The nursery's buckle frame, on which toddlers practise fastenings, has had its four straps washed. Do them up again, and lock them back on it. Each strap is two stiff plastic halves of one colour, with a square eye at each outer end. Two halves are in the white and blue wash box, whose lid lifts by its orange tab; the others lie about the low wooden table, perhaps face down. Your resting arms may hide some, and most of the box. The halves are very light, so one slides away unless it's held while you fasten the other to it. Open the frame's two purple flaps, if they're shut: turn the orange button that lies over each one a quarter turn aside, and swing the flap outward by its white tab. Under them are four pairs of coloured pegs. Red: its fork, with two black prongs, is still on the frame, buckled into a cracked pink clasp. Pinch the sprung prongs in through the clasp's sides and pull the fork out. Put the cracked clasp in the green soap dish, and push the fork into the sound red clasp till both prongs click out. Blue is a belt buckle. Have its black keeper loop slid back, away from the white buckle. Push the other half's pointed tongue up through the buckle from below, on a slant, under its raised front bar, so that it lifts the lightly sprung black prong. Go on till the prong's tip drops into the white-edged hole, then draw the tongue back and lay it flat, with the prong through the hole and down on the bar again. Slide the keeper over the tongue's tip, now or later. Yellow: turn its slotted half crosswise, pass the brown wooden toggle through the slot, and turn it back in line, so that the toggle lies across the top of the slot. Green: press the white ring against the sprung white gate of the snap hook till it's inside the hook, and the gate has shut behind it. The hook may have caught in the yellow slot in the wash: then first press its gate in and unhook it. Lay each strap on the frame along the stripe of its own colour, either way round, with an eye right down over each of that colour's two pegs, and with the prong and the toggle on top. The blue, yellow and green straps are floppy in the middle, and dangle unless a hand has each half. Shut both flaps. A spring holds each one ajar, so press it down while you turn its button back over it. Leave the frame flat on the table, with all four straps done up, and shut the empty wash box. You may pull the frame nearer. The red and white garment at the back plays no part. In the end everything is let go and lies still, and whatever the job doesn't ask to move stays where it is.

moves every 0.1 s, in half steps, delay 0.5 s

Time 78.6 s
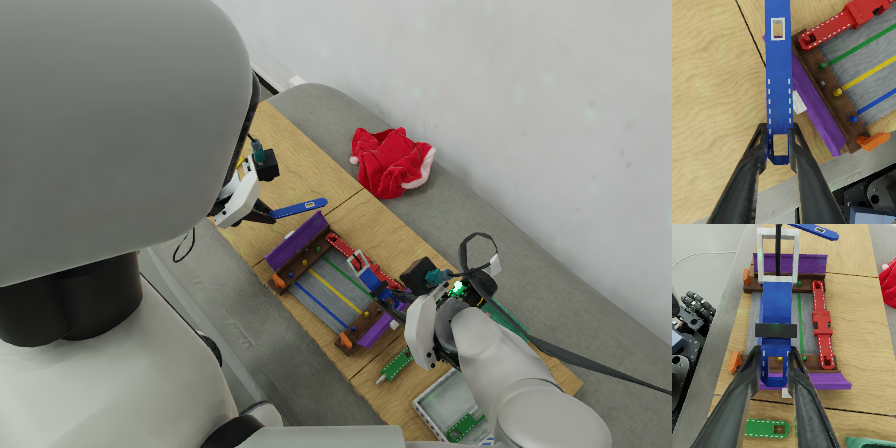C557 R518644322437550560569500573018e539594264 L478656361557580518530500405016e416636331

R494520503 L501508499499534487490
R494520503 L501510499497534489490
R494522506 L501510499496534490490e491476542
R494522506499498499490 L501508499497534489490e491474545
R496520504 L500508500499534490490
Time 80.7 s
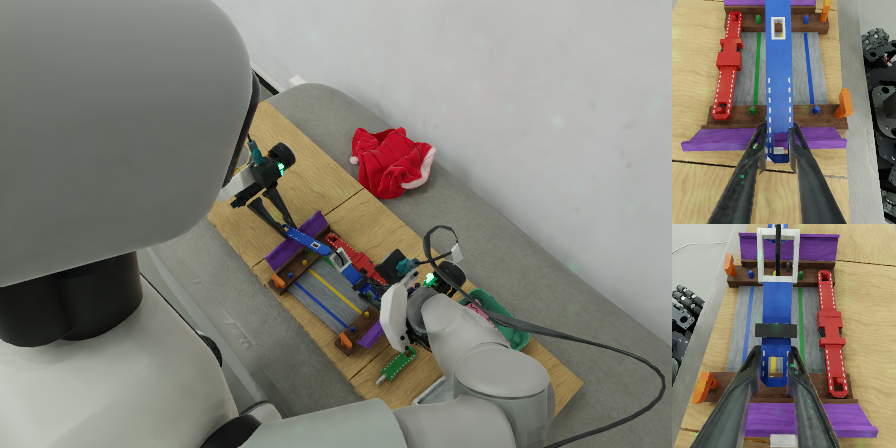C557 R511655331437552557567501574018e535602275 L486657354561554442432499427016e427609363

L510488496
L510490493
R500502500500500503490 L511492492
R500502500 L513494490e515484504
L513494487499500499490e518482505
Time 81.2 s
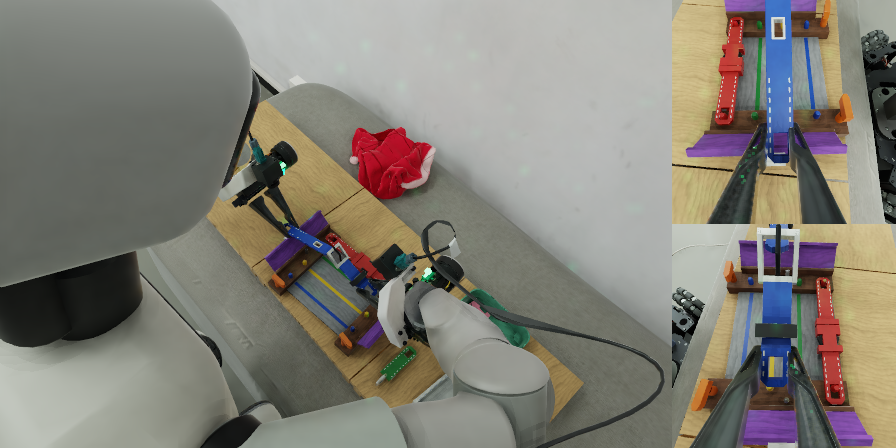C557 R511655331437552557567501574018e535602276 L486657354561554442431499427016e428608363

L514492486
L517490483
R497500500501500501490 L519490482
L519488482
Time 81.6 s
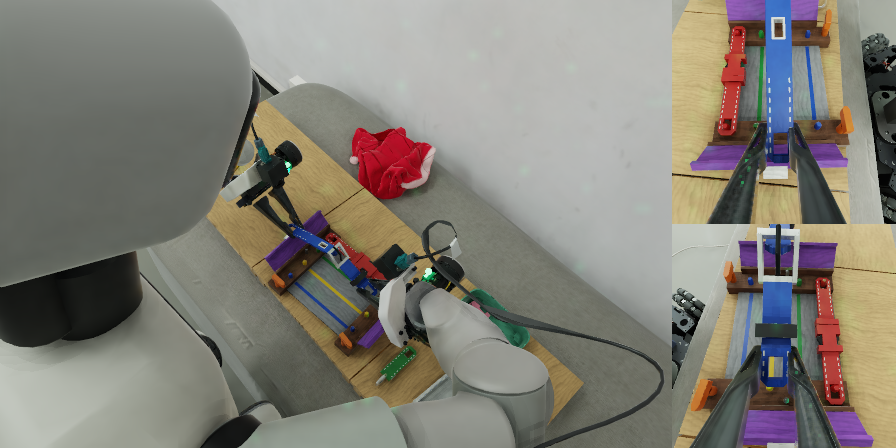C557 R512655331436552557567501574018e535602276 L489655352561554442432499427016e429607364

L519488482
L520490483e518488502
Re497494508 L520490483e521486502
Re497494508 L519490482499500499490
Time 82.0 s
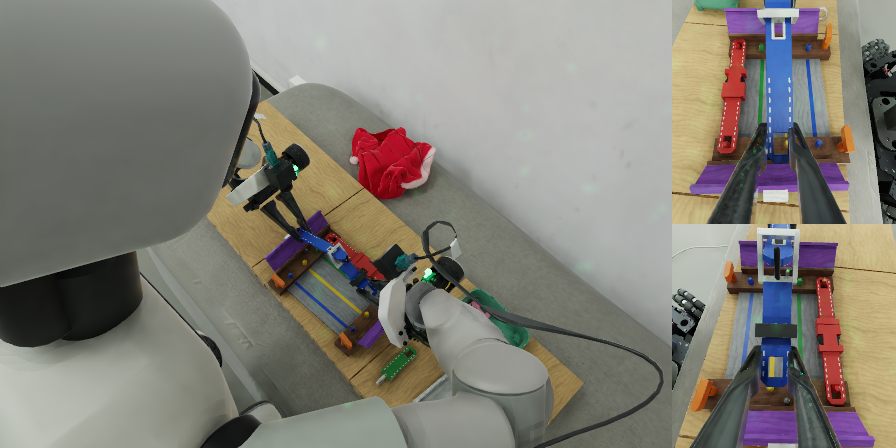C557 R511655331436551557567501574018e535602276 L492654349561554442432499427016e432604364

R501500501501500501490 L517490483
L510494490
L503496497
R500500500499500499490 L496502504
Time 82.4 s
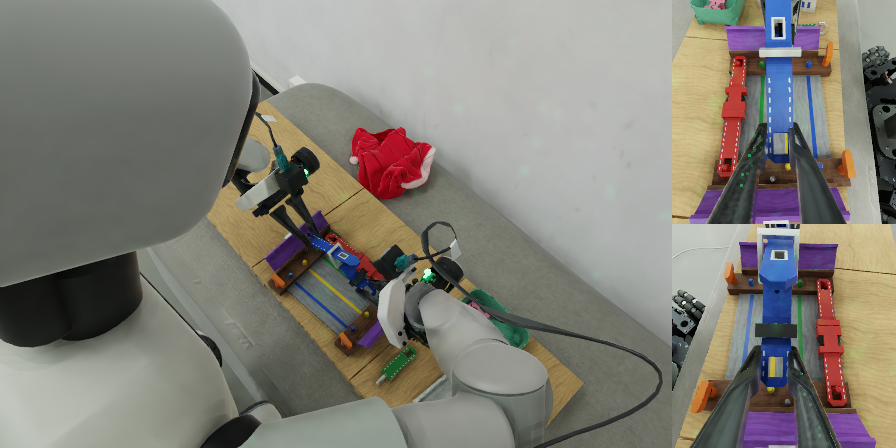C557 R511655331436551558568502574018e535602276 L496652346561554442432499427016e435603364

L489506511
L484508515501500501490
R501498499500500497490 L483508514
R504492496488500484490 L486502511511500511490
